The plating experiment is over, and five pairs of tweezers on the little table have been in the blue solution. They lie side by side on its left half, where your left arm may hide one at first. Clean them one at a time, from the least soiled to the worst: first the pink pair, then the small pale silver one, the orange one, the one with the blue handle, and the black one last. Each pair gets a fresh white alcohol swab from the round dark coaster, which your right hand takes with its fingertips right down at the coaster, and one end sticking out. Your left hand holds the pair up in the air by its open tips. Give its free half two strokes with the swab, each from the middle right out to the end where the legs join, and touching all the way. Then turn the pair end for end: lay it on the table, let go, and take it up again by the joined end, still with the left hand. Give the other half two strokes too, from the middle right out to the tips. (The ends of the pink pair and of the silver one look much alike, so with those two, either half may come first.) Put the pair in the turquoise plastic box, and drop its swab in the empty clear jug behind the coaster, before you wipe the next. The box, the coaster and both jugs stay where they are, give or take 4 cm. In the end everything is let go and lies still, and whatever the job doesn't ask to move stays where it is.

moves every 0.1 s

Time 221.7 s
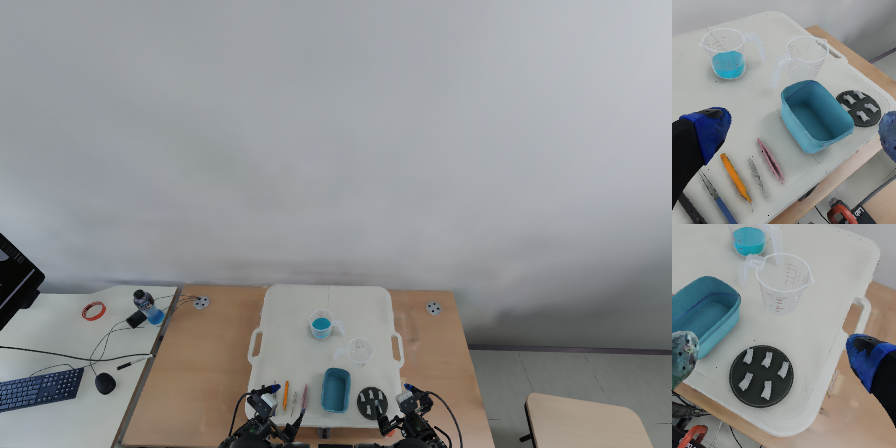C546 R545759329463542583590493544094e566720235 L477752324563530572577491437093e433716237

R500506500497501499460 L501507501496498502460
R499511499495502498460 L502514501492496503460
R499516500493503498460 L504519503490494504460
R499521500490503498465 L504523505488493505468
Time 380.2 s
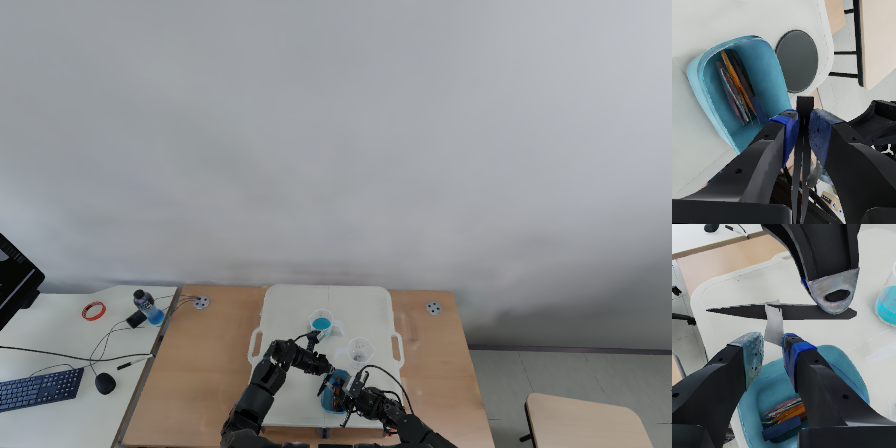C546 R501769335418535545548500587011e576727274 L505769347571570500565434463007e448731297

R493505496
R493502489
R492501484 L502498499
R490501480 L502498499
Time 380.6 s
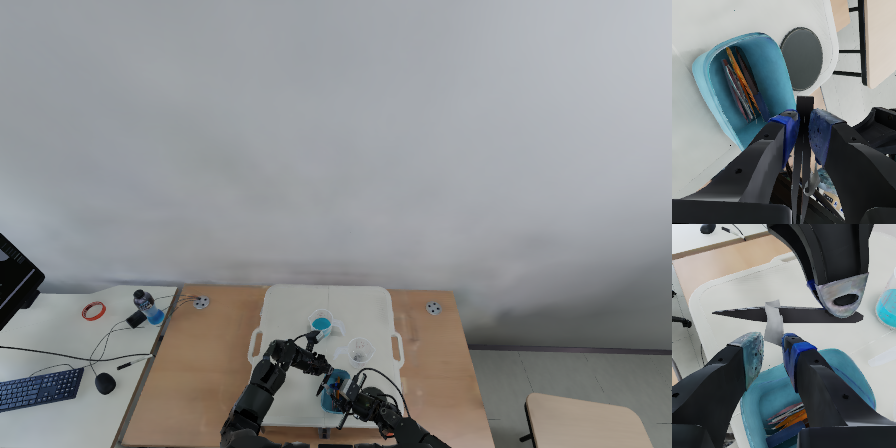C546 R498769333419534548550498587011e575728273 L504770346571571499566434464007e447731297

R490502479 L502498500
R490503478 L502499500
R490504477
R490504477
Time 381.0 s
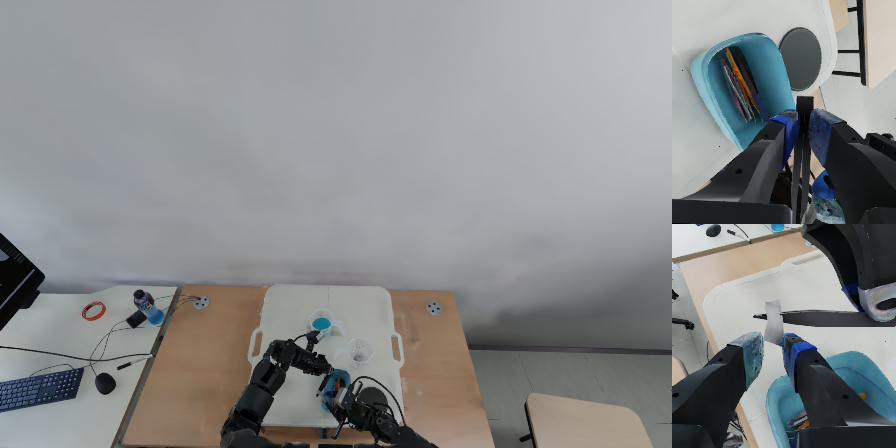C546 R495768327419533548550498586011e574729270 L504770346571571499566434464007e447731297

R490504477
R490504477
R498496483 L498501499
R506488489 L496503500
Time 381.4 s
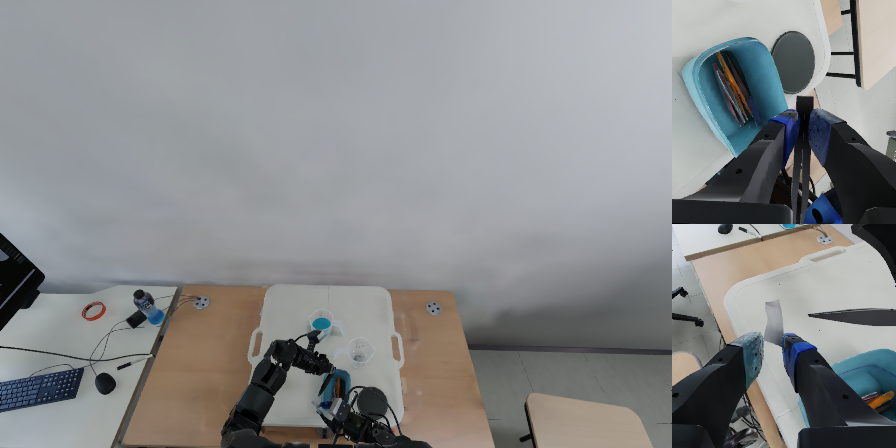C546 R492768320418534545548500588011e575728267 L506768346573569500564432463007e448731297

R515493503 L498505501501497505494
R521501515499502498490 L500508502503495509494
R525505525499503497490 L504508501504495510494
R527504529499503497490 L504510500504494511494
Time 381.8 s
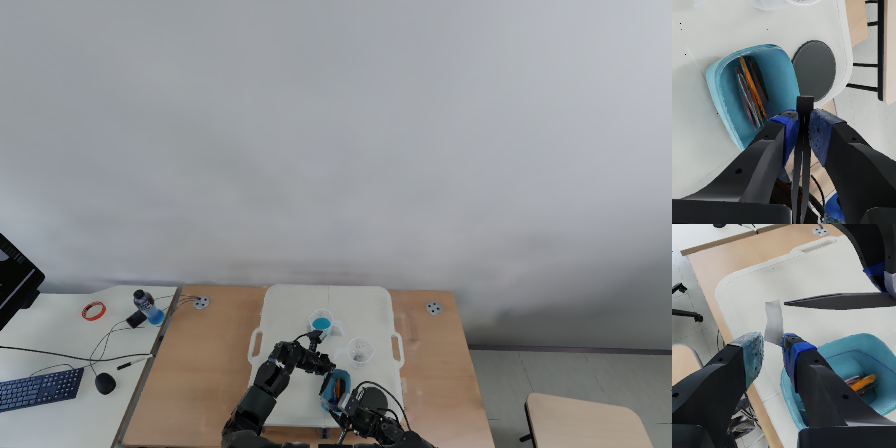C546 R498769323419536545549501587011e578726268 L505771348564576507573441466007e448732296

R526504527499503496490 L505508500504495510494
R526503527499503496490 L505508499503495510494
R527504528499502497490 L505508500504494511494
R526504528499503497490 L506508499504495510494
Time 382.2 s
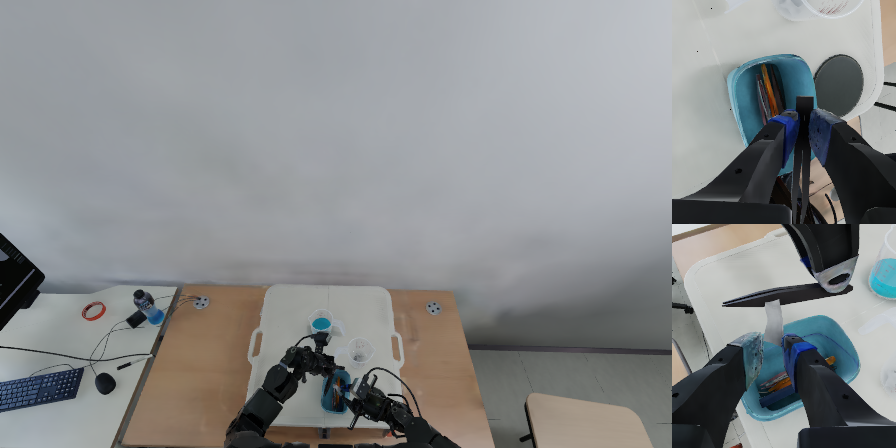C546 R509771334422541547552502585011e579724272 L507774350549585519586457471007e451733296

R526504528499503497490 L506508499503495510494
R526503528499502497490 L505509500504494511494e507500503
R526503528500503496490 L505507501504495510494
R526502528500503497490 L504507502504495511494
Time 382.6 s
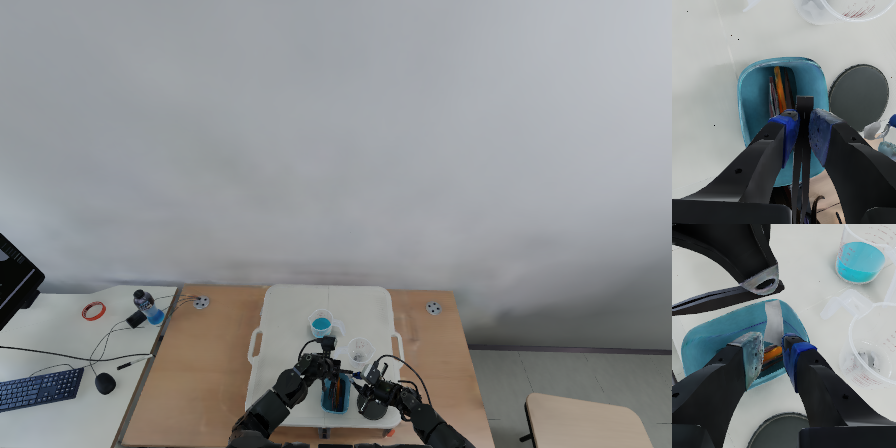C546 R517773343425545548554501584011e579724277 L508777350536590526592470476007e453733296

R526502528499503497490 L503507504505494511494
R525502528499503497490 L504507501504495510494
R523501528499503498490 L502508501504495511494
R525502529499503498490 L502508502505494512494e522504496
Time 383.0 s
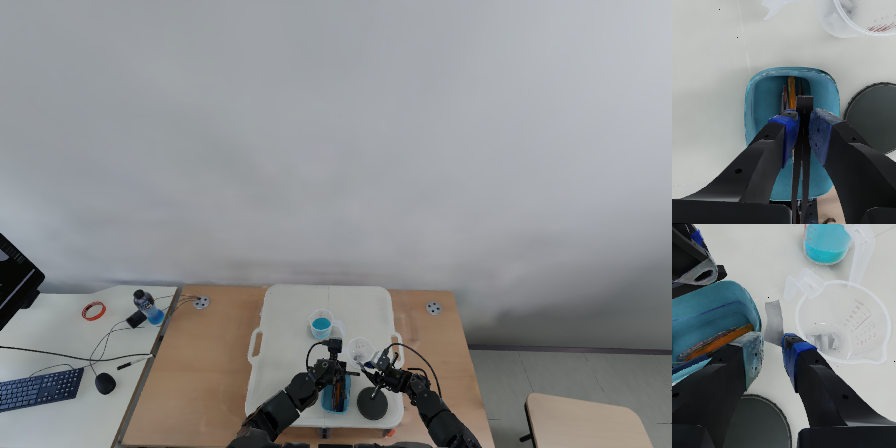C546 R529775354429551549557501582011e578723283 L509780352516591537598489484007e459734297

R523502527499503498490 L502507502504495511494e524505494
R518506529499504497490 L505521496500496506494
R513510531499504497490e486496530 L501532498500497504494
R508510528498503497490e485494531 L499533497499497504494
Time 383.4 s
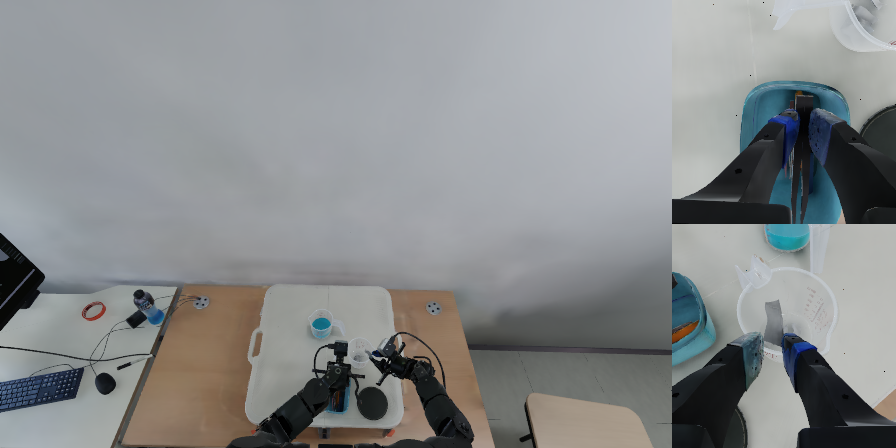C546 R535778364433554551560501580011e575723291 L510786353507590542599498488007e467735295

R500509519499502497490 L498528497498498502494
R492507512500502499490 L499524496
R488509505 L496521496
R491508503499501499490 L498518496
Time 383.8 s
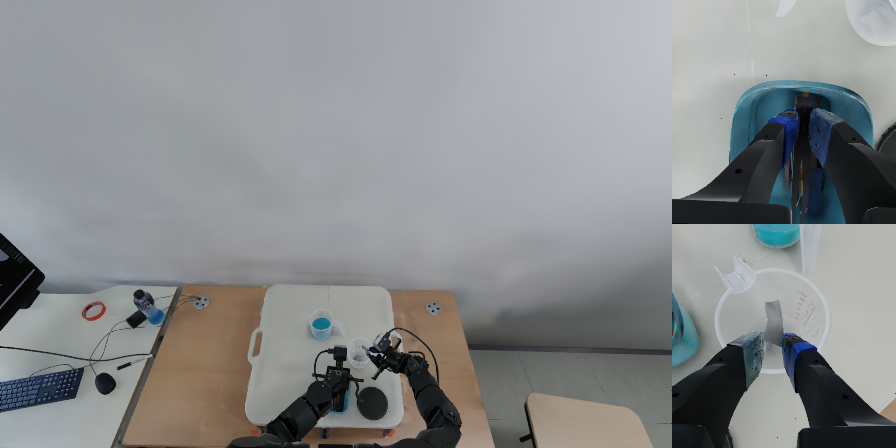C546 R533783369435557551562501578011e569723298 L510796353504591542599500490007e471735294

R494505504 L499514497
R495503504 L499512497
R496504503500501499490e498496507 L498510497
R496503504e498496507 L499510497
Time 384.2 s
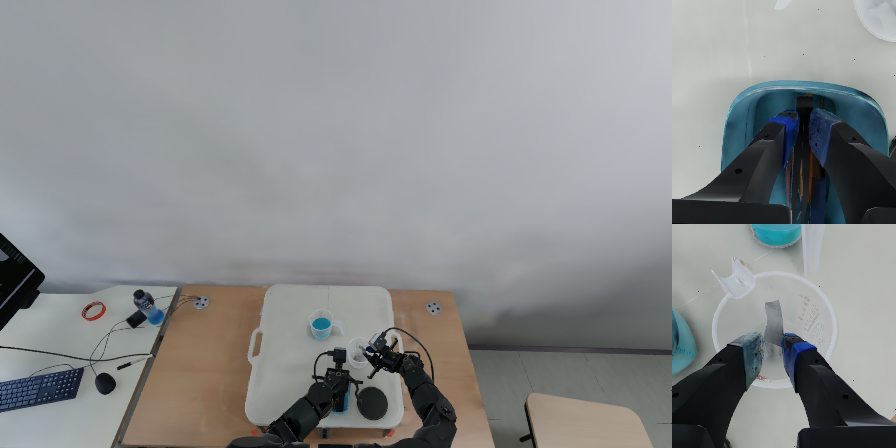C546 R530785370436558551563501578011e567723300 L509799353504591541599500490007e472735294

R496503503 L499510497
R497503503500501499490 L499510497
R497502502 L499506498
L500503498
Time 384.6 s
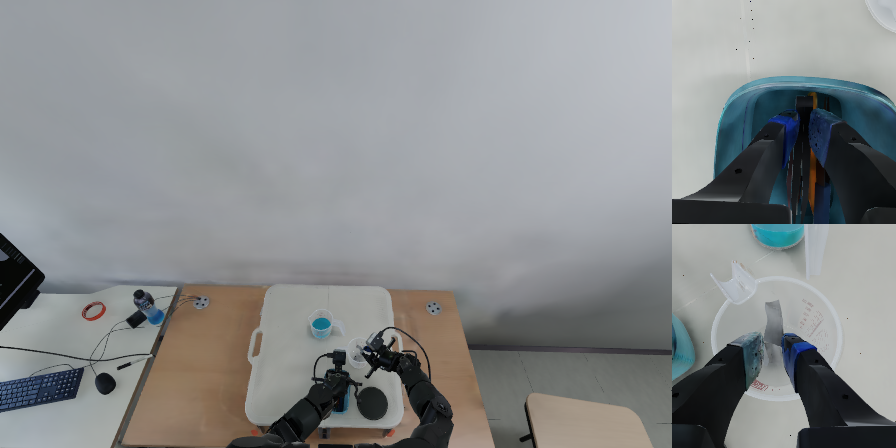C546 R529786371437558551563500578011e565723301 L509802352504591541599500490007e473735294

R501499501
R502499501
R502499501
hold
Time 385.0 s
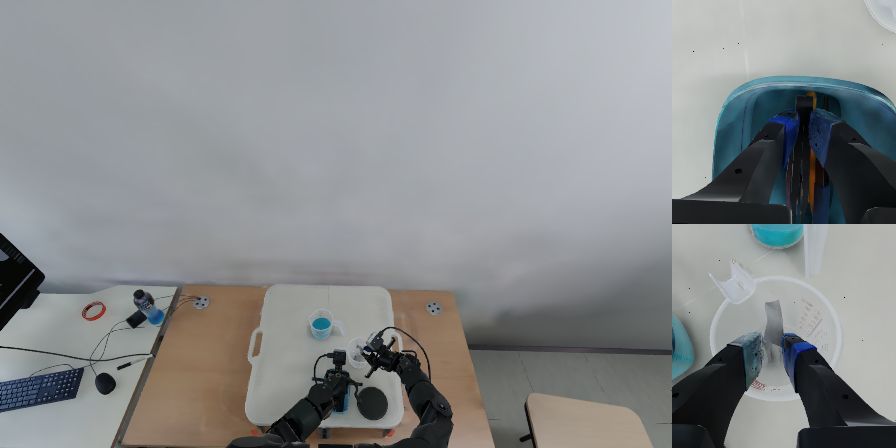C546 R529786371437559551563500578011e565723301 L509802352504591541599500490007e473735294

R500499500500500500530 L500501499500500500520
R500500500500500500530 L500500500500500500520
R500499500500500500521 L500500499500500500514
hold
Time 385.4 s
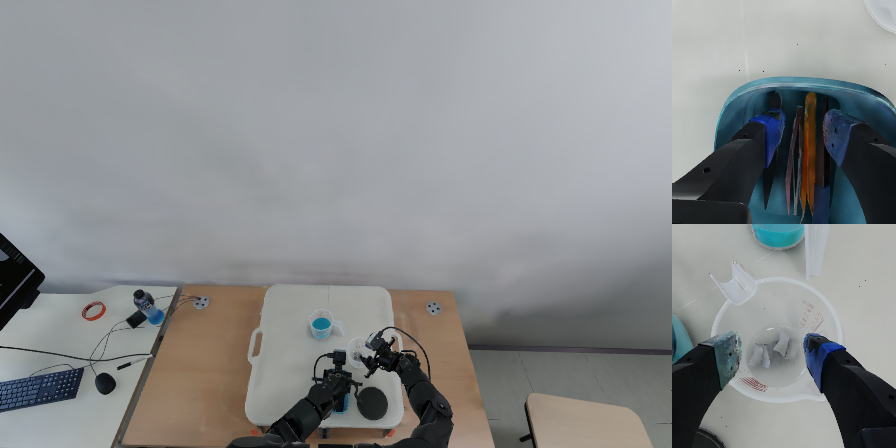C546 R529786371437559551563500578039e566723301 L509802352504591541599500490025e473735294

hold
hold
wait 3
R504496498 L500490500
R508491496 L500480500
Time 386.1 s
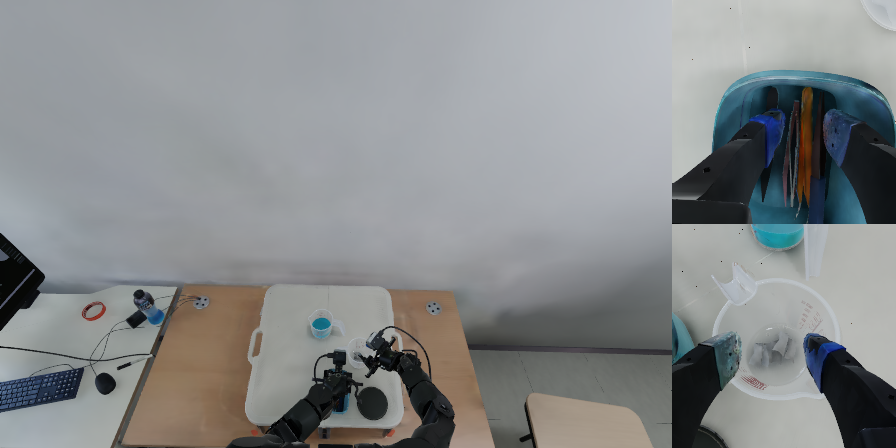C546 R529784371437559551563500578039e567722300 L510800351505592540600499490025e472735293

R513487494 L499469502
R515486492 L498464500
R512490493 L499472501
R510490493 L496474499505501500500
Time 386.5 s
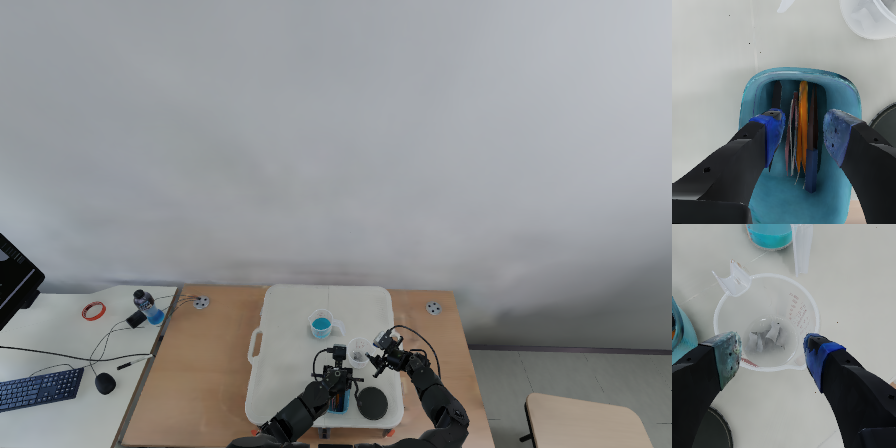C546 R534779369437558552563499578039e573720297 L509790351505591540599498490025e467736293

R509489492 L492473496507501500500
R511489493e515487496 L493474495507501500500e492507483
R506494496e509490500 L497487494503500499500e502506484
R505497496 L497491495503499498500
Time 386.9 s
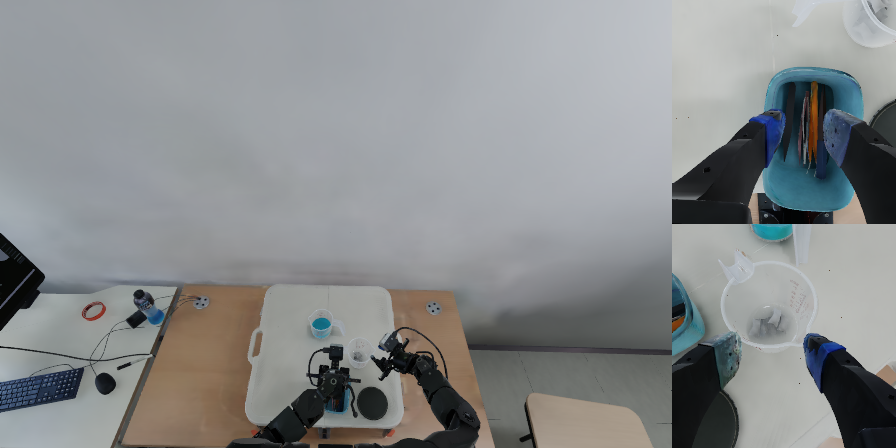C546 R538776366438559551563500578039e579716294 L506780349505588548599500489025e463738288

R504493498 L495490494504500500500
R505493498 L494489495504500500500
R505495498 L495492495503500500500e504505482
R503496498 L496493496503500500500e508505480
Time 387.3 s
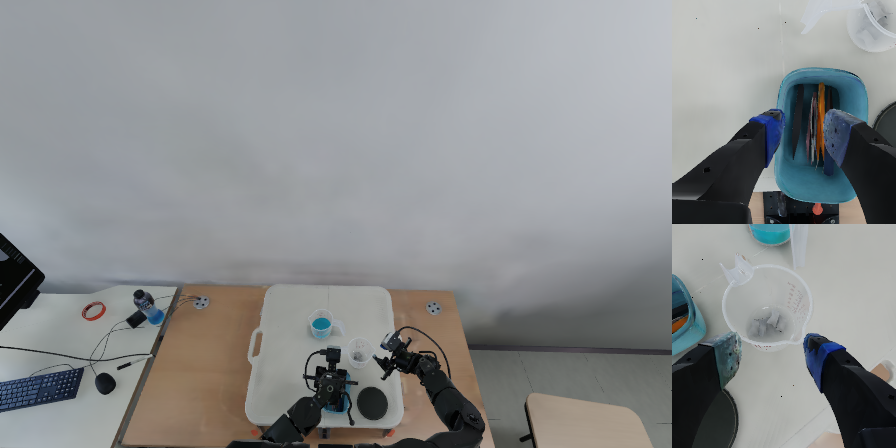C546 R540774366438559551563500577039e580715293 L503776348504585553599502489025e462739284

R503496498 L498496494501499499500
R502496498 L497495497502500500500
R502496498 L496494498503500500500
R502497498 L495495497e504502487
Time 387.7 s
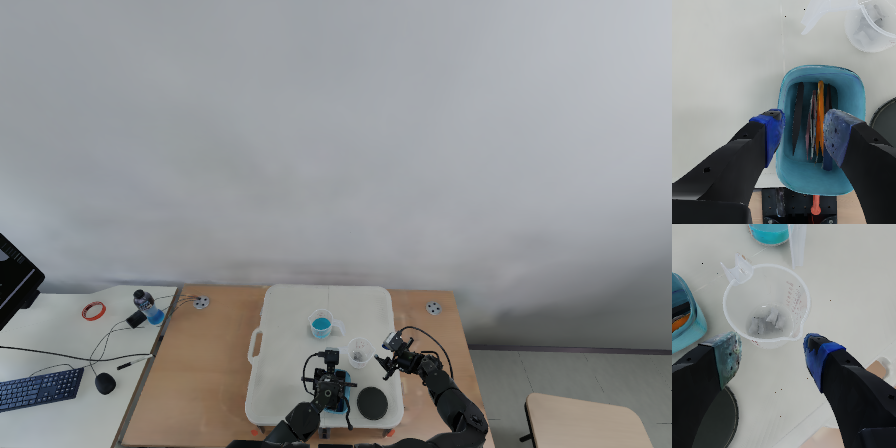C546 R541773365438559551563500577039e581714292 L503774347505583555599501490025e462740281

R501498498 L497497498e506502489
L501500498
hold
hold
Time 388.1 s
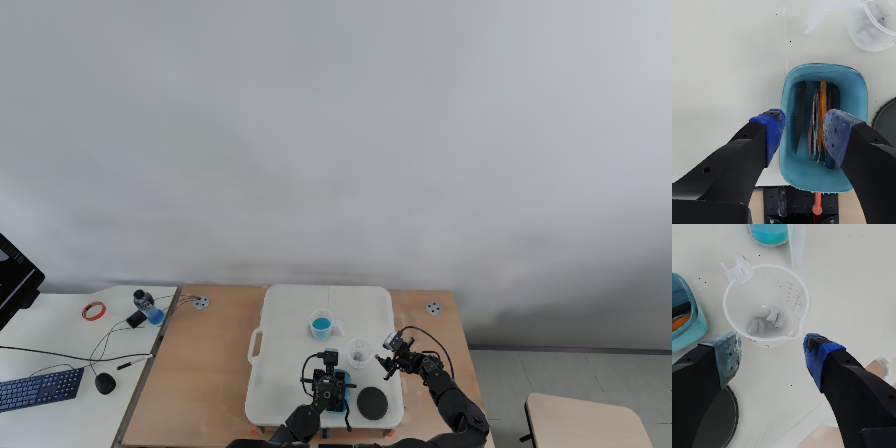C546 R541772365437559551563500578039e582714292 L502774346505583556599501490025e464740278

hold
hold
hold
hold
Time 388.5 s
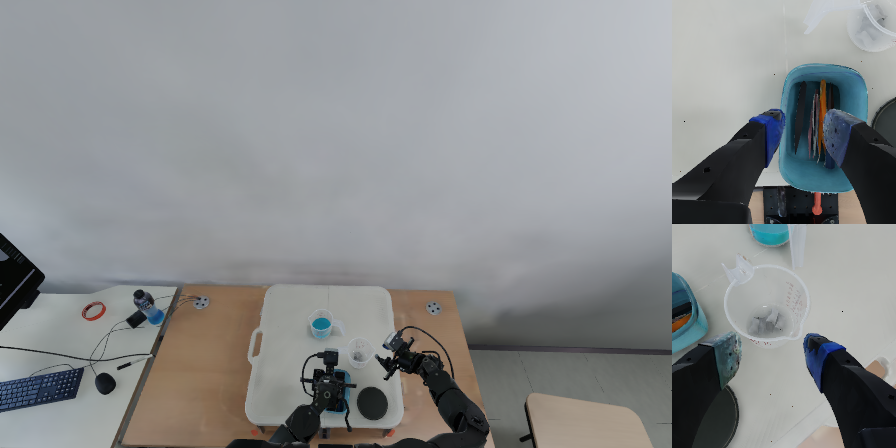C546 R541772365437559551563500578039e582714292 L502774346505583556599501490025e464740278

hold
hold
hold
hold
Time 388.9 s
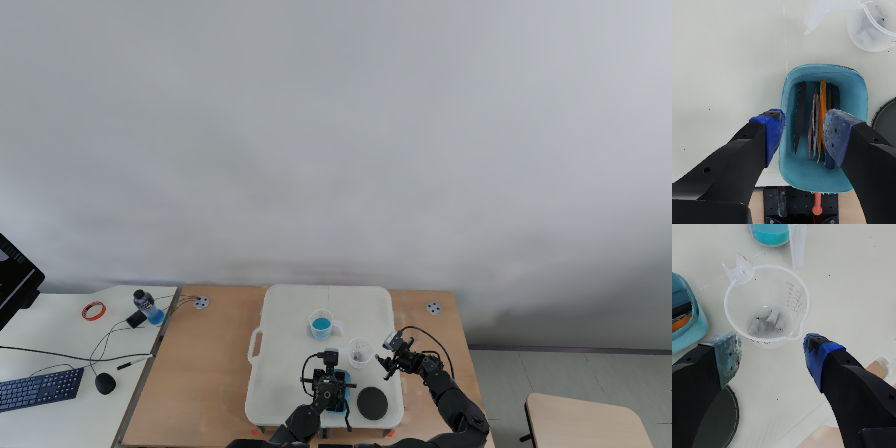C546 R541772365437559551563500578039e582714292 L502774346505583556599501490025e464740278

hold
hold
hold
hold
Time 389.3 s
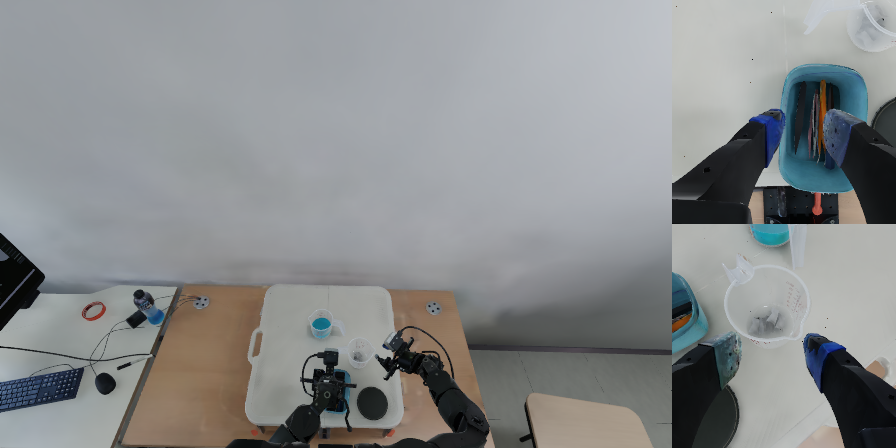C546 R541772365437559551563500578039e582714292 L502774346505583556599501490025e464740278

done
